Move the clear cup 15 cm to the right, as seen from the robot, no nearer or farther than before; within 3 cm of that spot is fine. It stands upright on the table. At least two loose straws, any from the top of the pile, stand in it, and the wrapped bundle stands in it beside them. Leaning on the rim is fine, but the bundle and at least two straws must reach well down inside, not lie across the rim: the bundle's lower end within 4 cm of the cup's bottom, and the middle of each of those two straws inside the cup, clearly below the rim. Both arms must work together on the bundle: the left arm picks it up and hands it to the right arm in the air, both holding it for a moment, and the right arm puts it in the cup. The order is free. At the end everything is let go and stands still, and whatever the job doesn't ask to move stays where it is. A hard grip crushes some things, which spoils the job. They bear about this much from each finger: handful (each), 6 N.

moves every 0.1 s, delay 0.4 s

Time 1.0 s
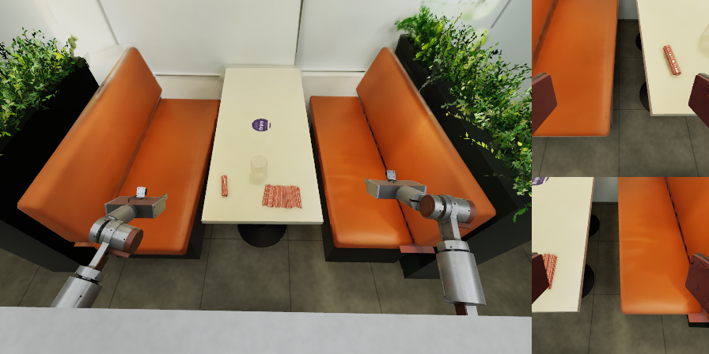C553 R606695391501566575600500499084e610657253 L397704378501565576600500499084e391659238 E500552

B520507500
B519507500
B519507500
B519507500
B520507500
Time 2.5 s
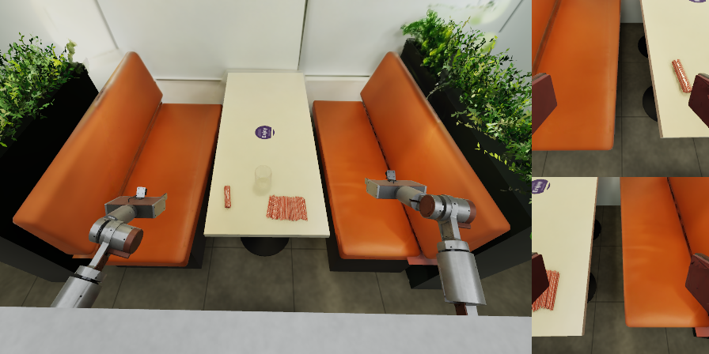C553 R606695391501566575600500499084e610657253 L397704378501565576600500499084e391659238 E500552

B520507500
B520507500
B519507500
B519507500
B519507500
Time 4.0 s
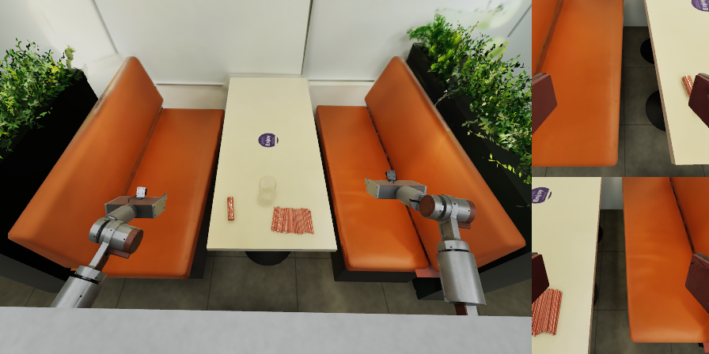C553 R606695391501566575600500499084e610657253 L397704378501565576600500499084e391659238 E500552

B520507500
B520507500
B519507500
B519507500
B519507500
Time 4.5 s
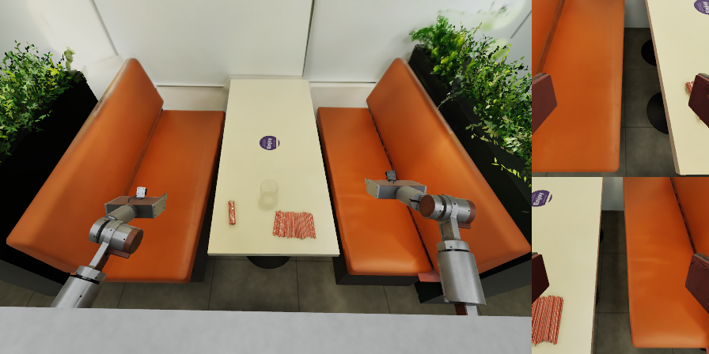C553 R606695391501566575600500499084e610657253 L397704378501565576600500499084e391659238 E500552

B519507500
B520507500
B520507500
B520508500
B520508500
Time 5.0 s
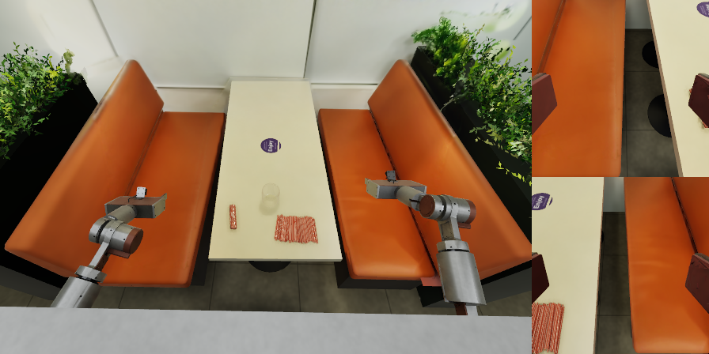C553 R606695391501566575600500499084e610657253 L397704378501565576600500499084e391659238 E500552

B520508500
B519507500
B519507500
B519507500
B519507500
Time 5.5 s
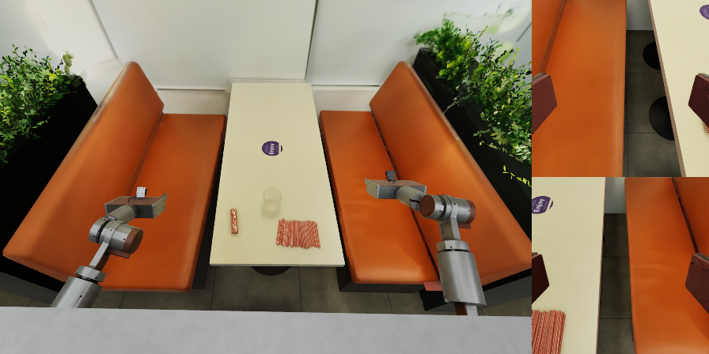C553 R606695391501566575600500499084e610657253 L397704378501565576600500499084e391659238 E500552

B520507500
B520507500
B520507500
B520507500
B520507500
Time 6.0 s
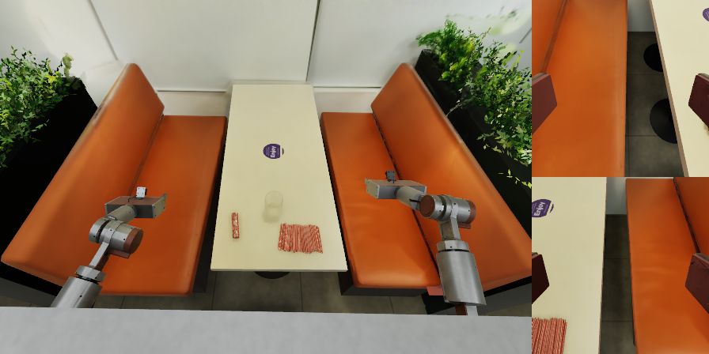C553 R606695391501566575600500499084e610657253 L397704378501565576600500499084e391659238 E500552

B519507500
B519508500
B519508500
B519508500
B520507500
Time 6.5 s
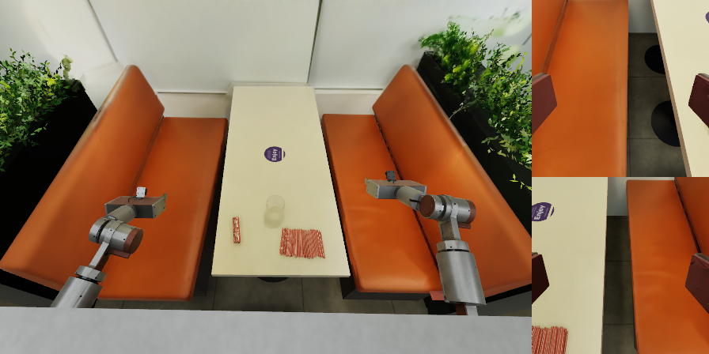C553 R606695391501566575600500499084e610657253 L397704378501565576600500499084e391659238 E500552

B520507500
B520507500
B520507500
B520507500
B519507500
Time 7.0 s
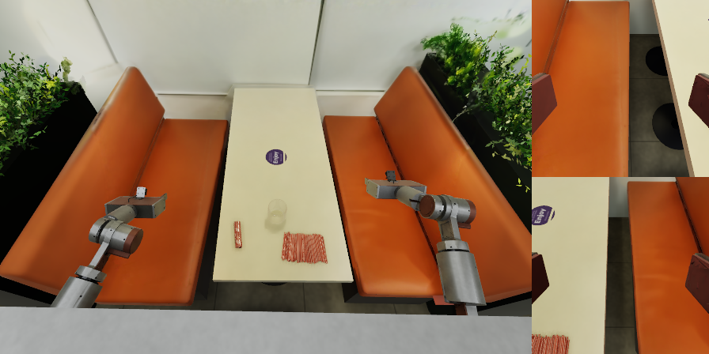C553 R606695391501566575600500499084e610657253 L397704378501565576600500499084e391659238 E500552

B519507500
B519507500
B519507500
B520507500
B520507500
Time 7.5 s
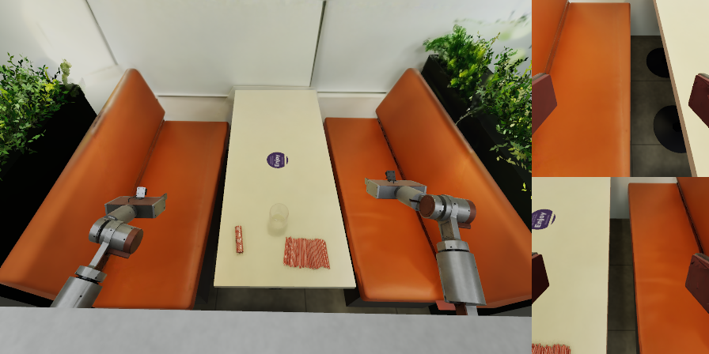C553 R606695391501566575600500499084e610657253 L397704378501565576600500499084e391659238 E500552

B520507500
B520508500
B519508500
B519508500
B519507500
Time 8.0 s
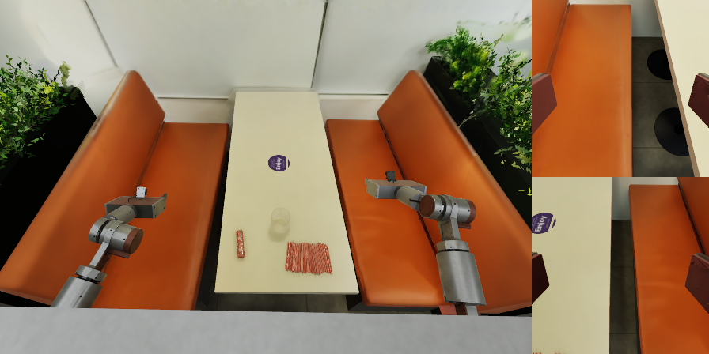C553 R606695391501566575600500499084e610657253 L397704378501565576600500499084e391659238 E500552

B520507500
B520507500
B520507500
B520507500
B515506500
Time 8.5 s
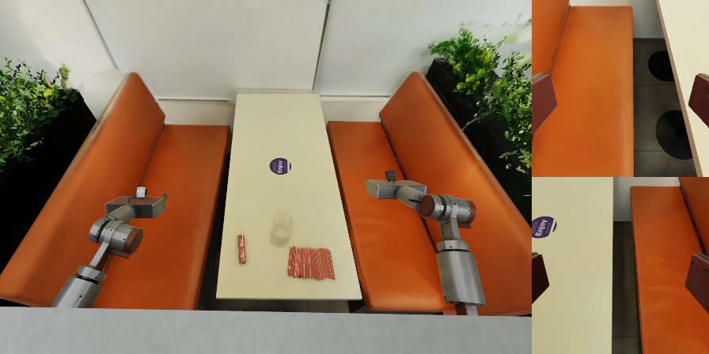C553 R606695391501566575600500499084e610657253 L397704378501565576600500499084e391659238 E500552

B510504500
B505503500
hold
hold
R500507500e500507500 L500507500e500507500
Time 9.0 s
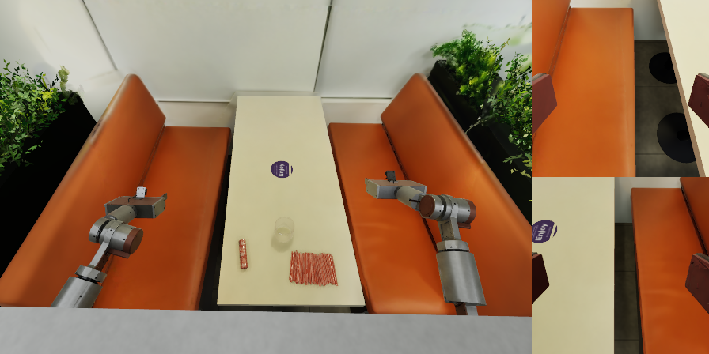C553 R606695391501566575600500499084e610657252 L397704378501565576600500499084e391660238 E500552

R500514500e500514500 L500514500e500514500
R500519500e500517499 L500519500e500516500
R500517500e500518500 L500517500e500518500
R500518500e500520500 L501518500e500520501
R500518500e500519500 L500518501e500519501
R500518500e500518500 L500518501e500518500
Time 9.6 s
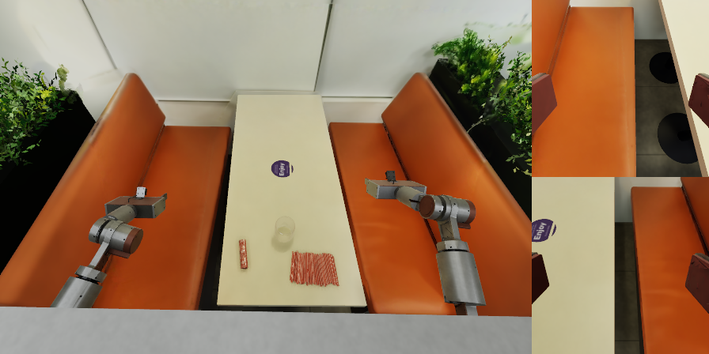C553 R607695391501567575600500499084e610657253 L397704378501565576600500499084e391659238 E500552

R500518500e500518500 L500518500e500518500
R501518500e500518500 L500517500e500518500
R501518500e500518500 L500518500e500518500
R500518499e500518500 L500518500e500518500
R500517500e500518500 L500518500e500518500
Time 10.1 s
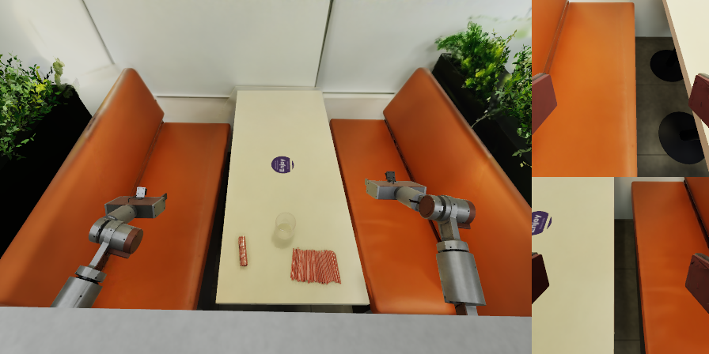C553 R607696390501567574600500499084e610657253 L397704378501565576600500499084e391659238 E500552

R500517500e500518500 L501518500e500518500
R500518500e500518500 L500518500e500517500
R500518500e500517500 L500518500e500517500
R500518500e500518500 L500517500e500518500
R500518500e500518500 L500517500e500518500
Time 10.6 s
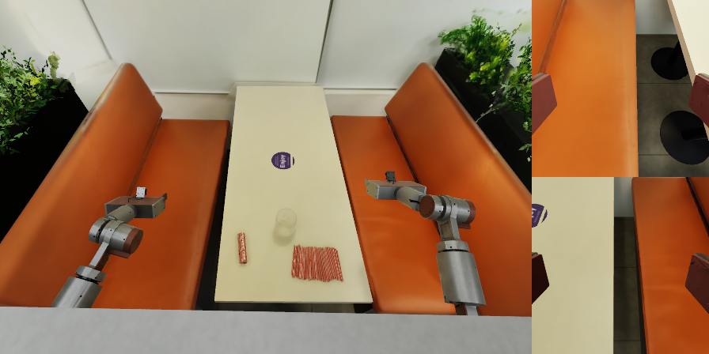C553 R607696390501567574600500499084e610657253 L397704378501565576600500499084e391659238 E500552

R500518500e500518500 L500518500e500518500
R501518500e500518500 L500518500e500518500
R501518500e500518500 L500518500e500518501
R500518500e500518500 L501518501e500518501
R500518500e500518500 L501518501e500518501
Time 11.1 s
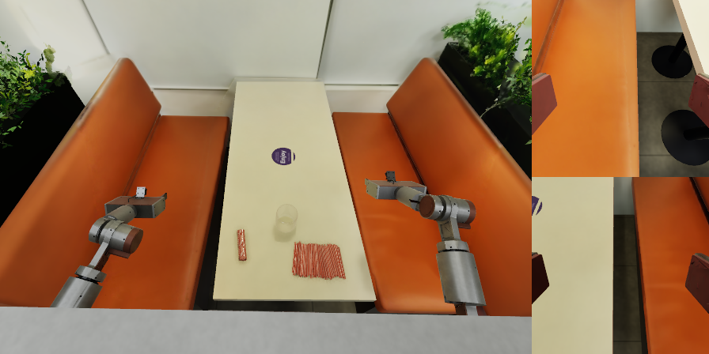C553 R607696390501567574600500499084e610657253 L397704378501565576600500499084e391659238 E500552

R500518500e500518500 L500518500e500518500
R500518500e500518500 L500518500e500517500
R500518500e500517500 L500518500e500517500
R500518500e500518500 L500518500e500518500
R500518499e500518500 L500518500e500518500
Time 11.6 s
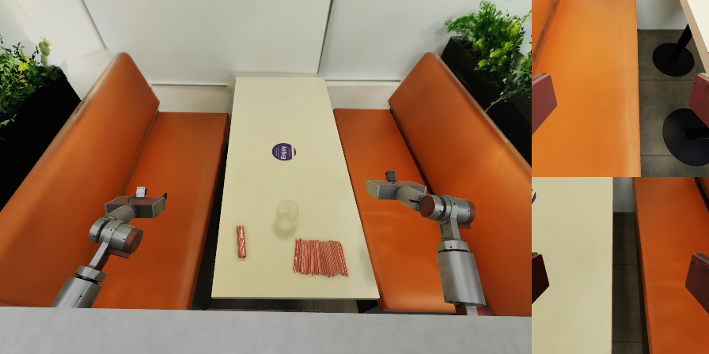C553 R607696390501567574600500499084e610657253 L397704378501565576600500499084e391659238 E500552

R500512500e500512500 L500512500e500512500
R501505500e500506500 L500506500e500506500
R500502500e500503500 L500502500e500503500
R500503500e501504500 L500502500e500504500
R501503500e501505500 L500503500e500505500
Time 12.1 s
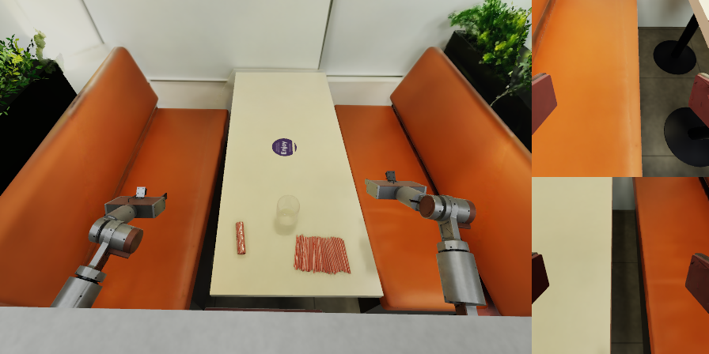C553 R607695390501567574600500499084e610657253 L397704378501565576600500499084e391659238 E500552

R501503500e500506500 L500503500e499506501
R500504500e500505500 L500504500e499505500
R500502500e500504500 L500503501e500504501
R500502500e500505500 L500502500e500505501
R500503500e500506500 L500502500e500506500
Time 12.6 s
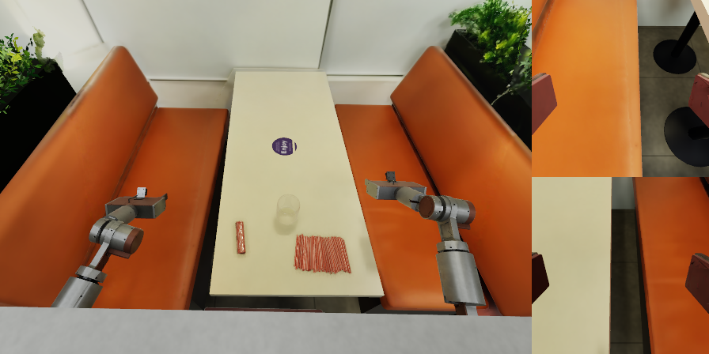C553 R607696390501567574600500499084e610657253 L397704378501565576600500499084e391659238 E500552

R500504499e500504500 L500503500e500504500
R500503499e500503500 L500503500e500503500
R500503500e500504500 L500503500e500504500
R500503500e500505501 L500503500e500505500
R500503500e501506500 L500503500e500506501
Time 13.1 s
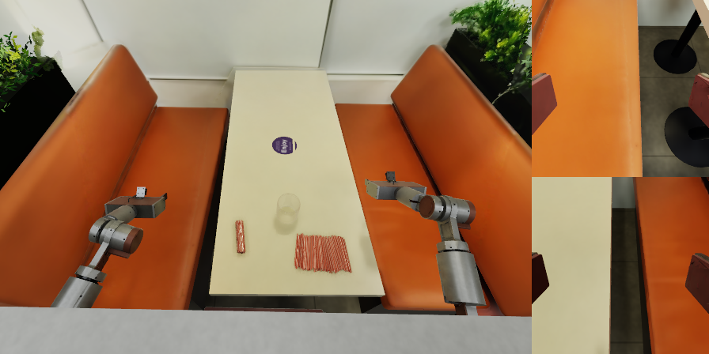C553 R607696390501567574600500499084e610657252 L397704378501565576600500499084e391659238 E500552

R500503500e501504500 L500503500e500504500
Re500501500 Le500501500
Re500501500 Le499501501
Re500501500 Le499501501
Re500501500 Le500501500
